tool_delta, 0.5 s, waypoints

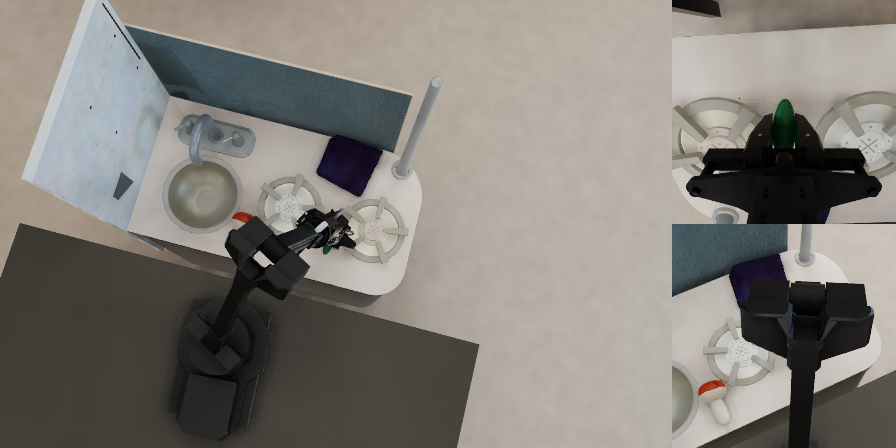R -2 1244 190, 0 100 1, -95 0 31, 19. Camera 1296, 1 98 18, 100 -1 0

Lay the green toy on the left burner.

R477551495499502496490
